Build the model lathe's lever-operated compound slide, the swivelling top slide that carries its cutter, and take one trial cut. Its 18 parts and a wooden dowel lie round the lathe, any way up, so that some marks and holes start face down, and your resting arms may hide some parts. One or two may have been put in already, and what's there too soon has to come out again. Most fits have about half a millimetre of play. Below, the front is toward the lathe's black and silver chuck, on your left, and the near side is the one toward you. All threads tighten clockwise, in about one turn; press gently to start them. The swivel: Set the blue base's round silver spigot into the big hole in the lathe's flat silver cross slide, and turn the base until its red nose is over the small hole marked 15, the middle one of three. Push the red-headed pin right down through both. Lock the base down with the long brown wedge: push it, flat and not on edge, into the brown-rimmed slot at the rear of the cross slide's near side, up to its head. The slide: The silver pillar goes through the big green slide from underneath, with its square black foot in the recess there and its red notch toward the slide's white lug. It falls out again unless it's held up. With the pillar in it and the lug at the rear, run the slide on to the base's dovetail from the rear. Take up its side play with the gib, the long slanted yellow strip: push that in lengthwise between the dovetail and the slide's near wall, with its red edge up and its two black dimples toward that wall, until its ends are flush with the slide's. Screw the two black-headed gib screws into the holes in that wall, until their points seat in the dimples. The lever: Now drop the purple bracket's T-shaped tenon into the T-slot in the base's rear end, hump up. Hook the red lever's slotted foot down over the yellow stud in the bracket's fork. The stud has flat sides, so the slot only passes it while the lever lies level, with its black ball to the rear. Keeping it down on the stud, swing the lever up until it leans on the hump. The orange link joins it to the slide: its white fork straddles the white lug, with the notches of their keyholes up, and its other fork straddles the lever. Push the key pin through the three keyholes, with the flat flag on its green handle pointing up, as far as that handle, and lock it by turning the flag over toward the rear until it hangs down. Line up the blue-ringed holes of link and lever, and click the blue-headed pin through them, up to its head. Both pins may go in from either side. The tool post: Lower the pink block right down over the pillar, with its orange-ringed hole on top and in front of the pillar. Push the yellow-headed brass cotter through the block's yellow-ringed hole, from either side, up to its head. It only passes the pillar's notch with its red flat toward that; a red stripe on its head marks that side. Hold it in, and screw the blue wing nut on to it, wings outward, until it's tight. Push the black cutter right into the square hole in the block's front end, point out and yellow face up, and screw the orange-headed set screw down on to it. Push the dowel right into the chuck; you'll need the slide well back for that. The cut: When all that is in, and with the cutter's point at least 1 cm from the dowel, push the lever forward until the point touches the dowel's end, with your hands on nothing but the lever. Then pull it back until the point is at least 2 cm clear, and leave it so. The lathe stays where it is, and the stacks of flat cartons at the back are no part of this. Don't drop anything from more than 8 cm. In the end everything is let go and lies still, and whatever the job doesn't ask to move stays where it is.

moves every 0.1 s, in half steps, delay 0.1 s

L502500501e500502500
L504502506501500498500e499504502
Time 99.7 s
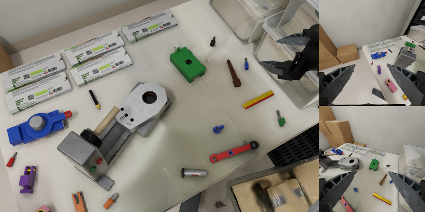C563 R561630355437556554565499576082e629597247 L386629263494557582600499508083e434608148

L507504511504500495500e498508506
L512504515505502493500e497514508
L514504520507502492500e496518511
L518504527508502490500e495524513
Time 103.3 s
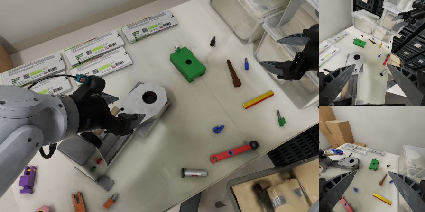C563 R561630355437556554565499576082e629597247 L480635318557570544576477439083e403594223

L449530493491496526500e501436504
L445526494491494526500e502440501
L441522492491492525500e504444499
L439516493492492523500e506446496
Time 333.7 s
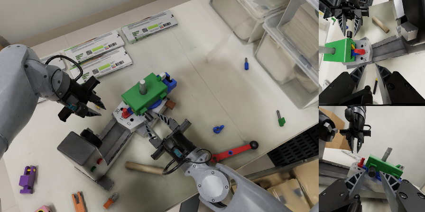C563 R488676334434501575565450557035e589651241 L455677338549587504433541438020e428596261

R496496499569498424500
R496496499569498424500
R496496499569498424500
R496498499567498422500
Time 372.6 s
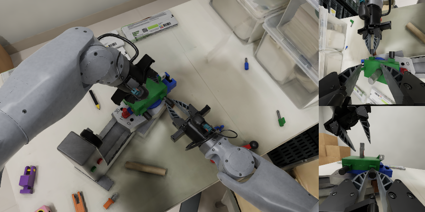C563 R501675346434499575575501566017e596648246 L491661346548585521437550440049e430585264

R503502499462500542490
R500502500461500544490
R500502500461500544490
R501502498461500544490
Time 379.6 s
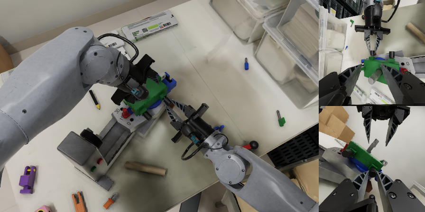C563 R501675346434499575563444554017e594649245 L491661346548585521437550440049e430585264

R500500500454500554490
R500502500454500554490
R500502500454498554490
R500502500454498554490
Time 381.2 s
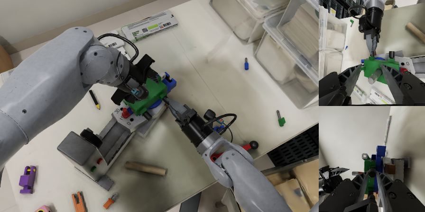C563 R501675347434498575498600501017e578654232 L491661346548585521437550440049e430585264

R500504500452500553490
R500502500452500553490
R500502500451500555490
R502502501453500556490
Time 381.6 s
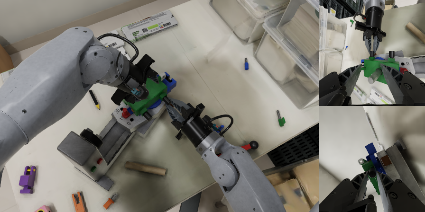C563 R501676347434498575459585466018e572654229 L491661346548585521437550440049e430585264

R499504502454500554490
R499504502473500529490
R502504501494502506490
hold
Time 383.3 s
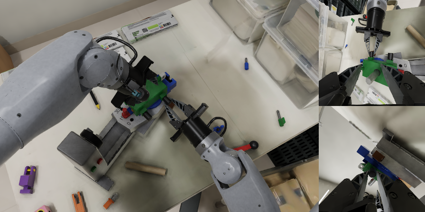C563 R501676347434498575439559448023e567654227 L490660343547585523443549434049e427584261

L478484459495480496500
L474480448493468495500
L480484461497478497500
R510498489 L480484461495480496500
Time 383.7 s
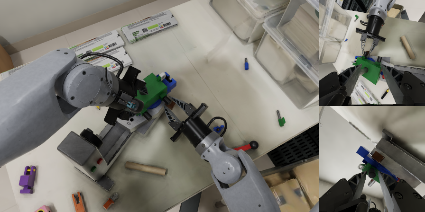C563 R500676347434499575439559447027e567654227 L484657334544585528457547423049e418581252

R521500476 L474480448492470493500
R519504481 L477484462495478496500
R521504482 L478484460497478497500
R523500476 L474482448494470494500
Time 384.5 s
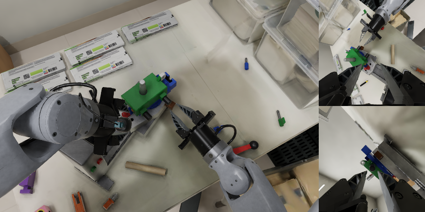C563 R506676341435498576449574457027e571651221 L475652316538586535491541409049e406579233

R501502498535500459500 L475488464497480497500
R501502498553500440500 L464488451494470494500
R499502497535500459500 L474490465496478494500
R499502497535500459500 L472492465495478496500e491492452
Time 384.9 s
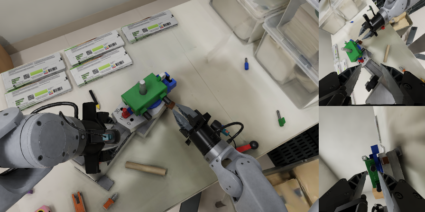C563 R506675341435498576479597485027e573651223 L469650308534586538509537408049e403579222

R499502497551500439500 L461492453493468495500e490496437
R499502497533498459500 L468496465494478498500
R499502497535498459500 L467502467495478496500
R499502497553500438500 L454506456493468495500
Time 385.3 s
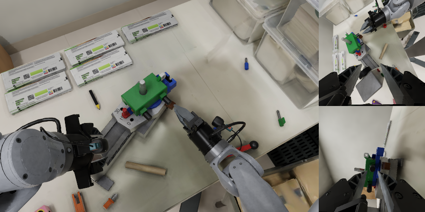C563 R506676341435498576513598514027e577651224 L463649300529587540526533409049e401579212

R499502496536500457500 L464504469495476496500
R498500495535498459500 L465510473493478495500
R497502497553500440500 L450516468491470495500
R499502497535498459500 L462514474495476496500
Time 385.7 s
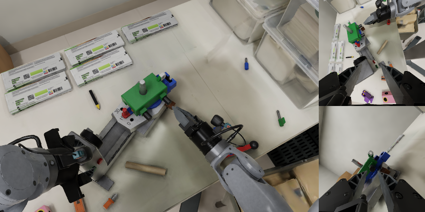C563 R506675341435498576548576543027e581651227 L455650294524588541544528414049e400582202

R499502497533498459500 L461518478495476496500
R499502497551500437500 L448526473491470495500
R497500497535500459500 L460520480493476495500
R499500497535500459500 L459524484493476495500
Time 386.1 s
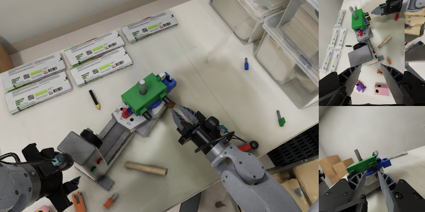C563 R506676341434499575569538561027e585650229 L446654289519589541560523423049e401584194

R499502497553500438500 L446532483491468495500
R499500497535500459500 L458526487493476495500
R499500497535500459500 L460528488493478495500
R499502497553500440500 L449536489491468495500
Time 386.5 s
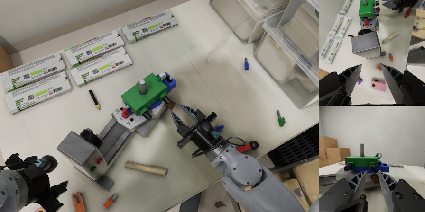C563 R506676341435499576576493565027e587649231 L437658287515590540573517434049e402586190

R499500497535500461500 L459528490492476497500
R499502497508498488500 L461530491493478495500
L448540492491468495500e500494500
L458532492492476497500e499492502
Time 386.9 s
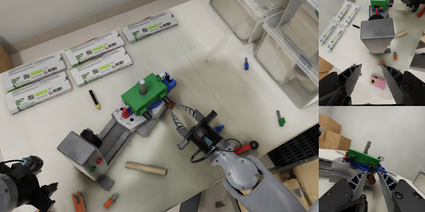C563 R506675341434498575571464561027e589649232 L428665285511592538585511449049e402587188

L461526495494480498500
L452534498493472495500
L465530496492478497500
L467532497492480497500
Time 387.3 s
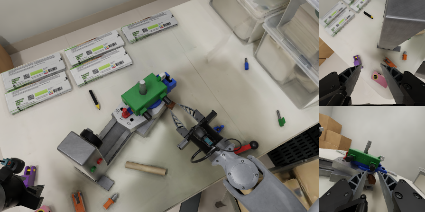C563 R506676341434499575571464561027e589649232 L419671284506593535594507466049e402587188

L456540498491472495500
L465530498494480498500
L470528500494482498500
L468532501493476495500
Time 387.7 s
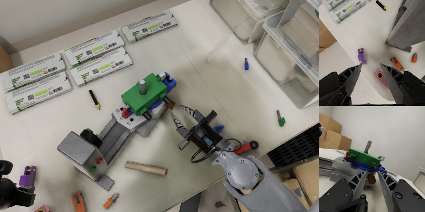C563 R506676341434499575570464561027e589649232 L411677283503595532598503482049e402587191

L466532501494478498500e495490526
L480528504496488499500e495488526
L484526503496492499500
L488522504498494499500
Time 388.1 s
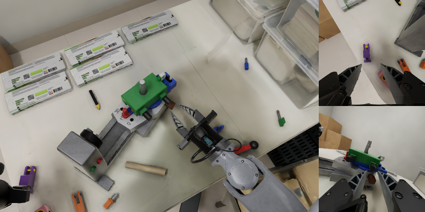C563 R506676341434499575570464561027e589649232 L405683283501596529600500496049e401587194

L493522502497496501500
L497518503498496499500
L499514504
L497512503498498499500
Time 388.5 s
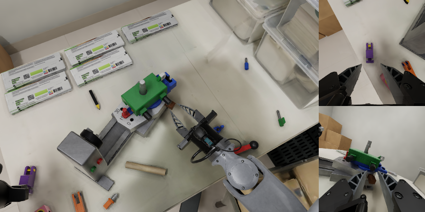C563 R506676341434499575570464561027e589649232 L402686283500596528600500500049e401587196

L499512502e498490518
L499512504498498499500e497488520
L499508504
L498506506
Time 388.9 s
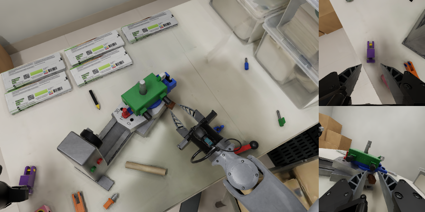C563 R506676341434499575570464561027e589649232 L402689283501596527600499503049e400586198

L501504504
L503502503
L503502503
L503502503
L504502501
L506502502
L505502504
L503502503
L503502503
L503502503
L504502501
L504502501
L504502501
L503500503
L502518505
L502534507499500502500
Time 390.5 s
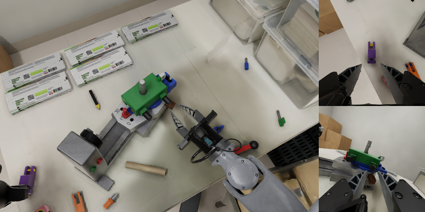C563 R506676341434499575570464561027e589649232 L401689283500596527600499503049e400586200

L501528503
L503524503
L502526505
L506526502
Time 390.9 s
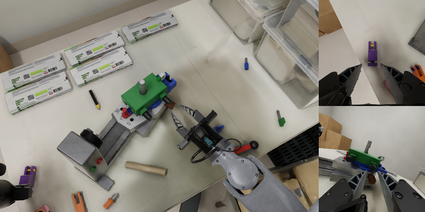C563 R506676341434499575570464561027e589649232 L401695284499596527600500503049e400587203

L504522501
L503516503
L503514503
L505508504
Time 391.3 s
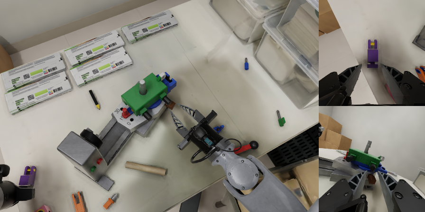C563 R506676341434499575570464561027e589649232 L401698285499596527600500503049e400588205

L506508502
L503510503
L503512503
L504512501
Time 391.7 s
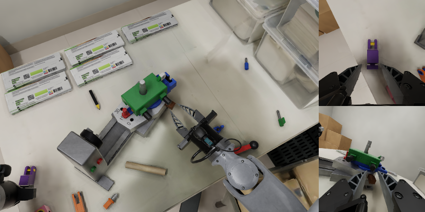C563 R506676341434499575570464561027e589649232 L401700285499596527600500503049e400589206

L506508502500502500460
L504504501500502500460
L504502501500502500464
L504502501500500500473
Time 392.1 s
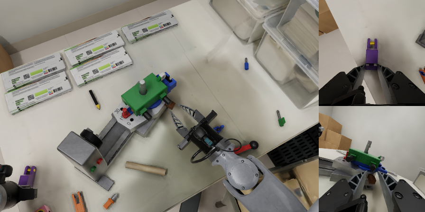C563 R506676341434499575570464561027e589649232 L401701285499596527600500503028e400589207

L504502501500500500473
L504502501500500500473
hold
hold
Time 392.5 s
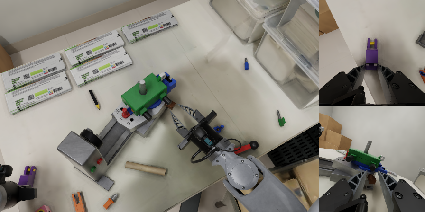C563 R506676341434499575570464561027e589649232 L401701285499596527600500504028e400589207

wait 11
R493492489512496491527 L504480501
R486484480524490485527 L504458501
R486482478527488484515 L506438506503506499490
R490488482523490483500 L511428510503510499490
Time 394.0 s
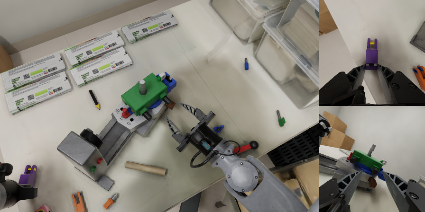C563 R504674338430496571564452560053e590648232 L403696285500596526600500501028e400588206

R493492485517492489500 L511442510503508499490
R493488485516492491500 L516444516504508499490
R491488484519492488500 L525440513503512499490
R491488484519492488500 L531432519503516499490
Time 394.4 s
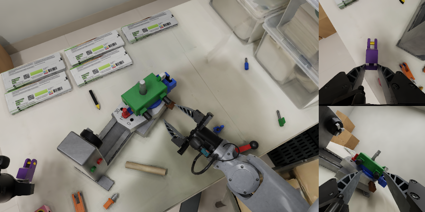C563 R502672335425493566555438556054e593647233 L407685287503596527600499494028e400584202

R491488484518492490500 L529434519503516499490e503464503
R489486483519492488500 L531434521503516499490e504460508
R489488483517492487500 L534436523502516501490
R491488484519492488500 L539436522502518501490
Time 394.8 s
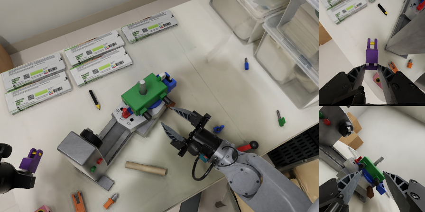C563 R499669331421492560545426549054e595647234 L413672290507596527598497483028e401578202

R491488484519492488500 L541436523503518499490
R491486484518490490500 L538436524503518499490e508452520
R491486484518490490500 L540440525502518501490e512444525
R491488484519492488500 L541442523501518503490
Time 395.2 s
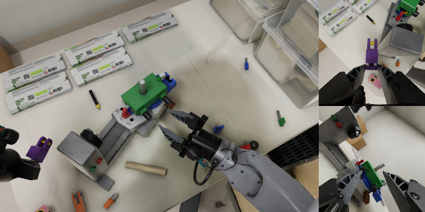C563 R497667328416491554535416541054e597645236 L422660294512596527596496471028e402572205

R489486483519492488500 L543444521501518503490
R489488483519492488500 L548450525502518501490
R488486485519492488500 L555456530502520501490e525438543
R490488486517492487500 L556460528501518503490e532430547
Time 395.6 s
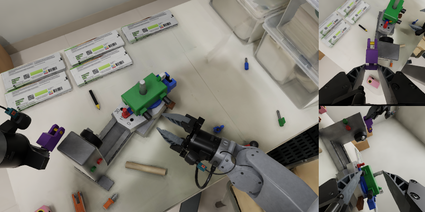C563 R495665324412493547524408530054e599644237 L431650298516595526591495459028e404565210

R491486484519490488500 L551474529500518506490
R489488483519490488500 L562490530501518503490
R488488485519492488500 L564498529501518503490
R488486487519492488500 L562512528501518503490e538464562
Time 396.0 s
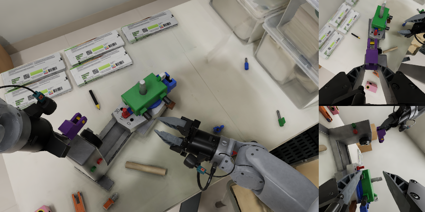C563 R493663321409496541513402518054e602643240 L443646304518595524586497448028e410556220

R486486487519492488500 L563524531499518502490e544466568
R486488487519492488500 L553530523498518506490
R475488491516492491500 L555534524499518504490
R467488497513492492500 L557538524499518502490
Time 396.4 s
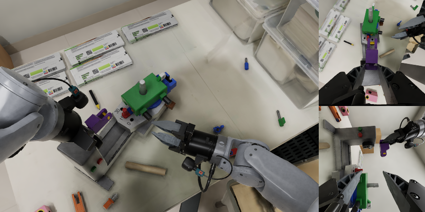C563 R490661318406499535503400505054e603642242 L455651310520596522579498438028e416552232

R466486501513494494500 L553536525501516503490
R478490503508496496500 L533524516501510503490e527498539
R490494503 L528520512499510502490e525496532
R497496501 L523520512499508504490
